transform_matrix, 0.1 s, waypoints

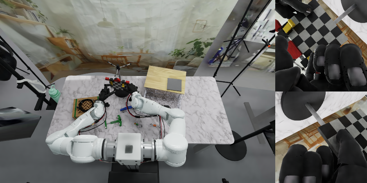R 577 92 184, 29 93 -23, -94 32 9, 6, tips 11 -133 188, 20 -140 179, 11 -119 113, 15 -111 103, 21 -115 96. L 521 180 232, 47 -87 -14, 87 49 -10, 59, tips -48 120 204, -37 186 204, -11 118 119, -7 115 105, 2 117 92. Camera -141 -50 1289, 52 2 -85, 2 -100 -1
right matrix: -0.154 -0.943 0.295 0.577 -0.190 0.321 0.928 0.092 -0.970 0.087 -0.229 0.184; gripper: 0.006; thumb: 0.011 -0.133 0.188; index: 0.020 -0.140 0.179; middle: 0.011 -0.119 0.113; ring: 0.015 -0.111 0.103; little: 0.021 -0.115 0.096
left matrix: -0.150 0.868 0.474 0.521 0.072 0.487 -0.870 0.180 -0.986 -0.097 -0.135 0.232; gripper: 0.059; thumb: -0.048 0.120 0.204; index: -0.037 0.186 0.204; middle: -0.011 0.118 0.119; ring: -0.007 0.115 0.105; little: 0.002 0.117 0.092

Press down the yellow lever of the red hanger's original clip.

right matrix: -0.153 -0.943 0.295 0.577 -0.192 0.321 0.927 0.092 -0.969 0.085 -0.230 0.183; gripper: 0.000; thumb: 0.010 -0.133 0.189
left matrix: -0.153 0.867 0.475 0.528 0.067 0.488 -0.870 0.176 -0.986 -0.101 -0.133 0.225; gripper: 0.060; thumb: -0.047 0.121 0.204; index: -0.037 0.185 0.204
